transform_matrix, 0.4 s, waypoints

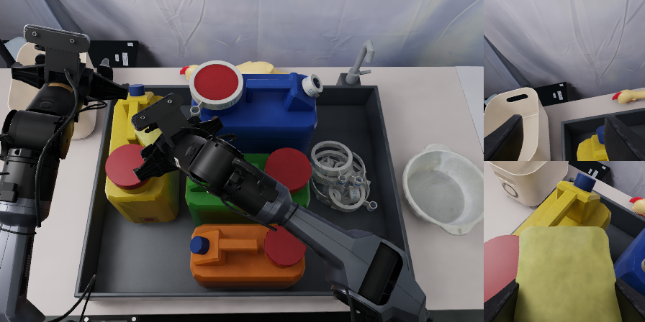R 324 142 324, 56 43 -71, 61 -80 -1, 63. L 423 271 420, 89 6 -46, -7 -97 -25, 60. Camera 2 23 920, 42 -2 -91, -2 -100 1
right matrix: 0.568 0.606 0.556 0.324 0.427 -0.795 0.430 0.142 0.703 -0.007 -0.711 0.324; gripper: 0.063
left matrix: 0.459 -0.067 0.886 0.423 -0.255 -0.965 0.059 0.271 0.851 -0.253 -0.460 0.420; gripper: 0.060

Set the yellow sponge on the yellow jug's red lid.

right matrix: 0.535 0.628 0.565 0.315 0.430 -0.778 0.459 0.192 0.727 -0.003 -0.686 0.304; gripper: 0.058
left matrix: 0.528 -0.035 0.848 0.424 -0.135 -0.990 0.044 0.306 0.838 -0.138 -0.528 0.425; gripper: 0.061
